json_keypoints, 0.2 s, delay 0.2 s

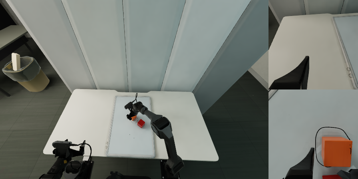R 402 -43 72, 16 16 -97, 69 -73 -1, 91. L 113 304 288, 84 1 -55, -4 -100 -8, 100. Camera -74 -52 1000, 65 0 -76, -1 -100 0
{"right": {"points": [382.9, -62.8, 188.9, 363.8, -3.0, 72.6, 439.8, -83.2, 71.4]}, "left": {"points": [12.3, 303.5, 354.0, 110.2, 244.7, 283.7, 115.5, 364.0, 293.3]}}

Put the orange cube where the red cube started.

{"right": {"points": [381.5, -62.6, 161.4, 369.2, -8.6, 45.4, 432.9, -75.8, 44.3]}, "left": {"points": [12.4, 303.5, 354.1, 110.3, 244.6, 283.9, 115.6, 363.9, 293.4]}}
